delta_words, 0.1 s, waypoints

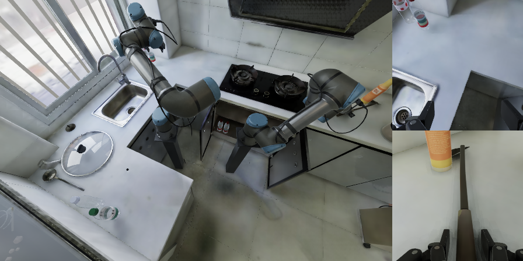R 1173 957 737, 79 58 22, 27 0 -96, 45. L -280 557 957, 2 87 49, 100 2 -7, 87. Camera 977, -2 85 52, 100 3 0

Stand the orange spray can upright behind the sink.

R left 2 away 2 tipaway 0 open 1
